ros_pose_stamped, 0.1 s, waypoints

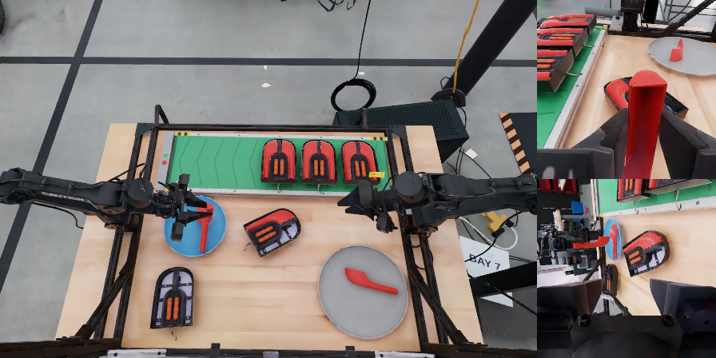R -4 -201 202, 0 87 -50, -1 -50 -87, 59. L -10 174 181, 0 -95 -32, -100 -2 6, 19. Camera -299 3 1034, 41 1 -91, 1 -100 0
right_pose: {position: {x: -0.0037, y: -0.2012, z: 0.2024}, orientation: {x: -0.865, y: 0.005, z: 0.000, w: 0.501}}
right_gripper: {position: 0.0593}
left_pose: {position: {x: -0.0098, y: 0.1737, z: 0.1808}, orientation: {x: 0.590, y: -0.558, z: 0.399, w: 0.425}}
left_gripper: {position: 0.0192}

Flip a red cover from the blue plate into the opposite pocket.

right_pose: {position: {x: -0.0030, y: -0.2017, z: 0.2019}, orientation: {x: -0.866, y: 0.006, z: 0.000, w: 0.500}}
right_gripper: {position: 0.0599}
left_pose: {position: {x: -0.0109, y: 0.1769, z: 0.1856}, orientation: {x: 0.555, y: -0.562, z: 0.432, w: 0.435}}
left_gripper: {position: 0.0135}
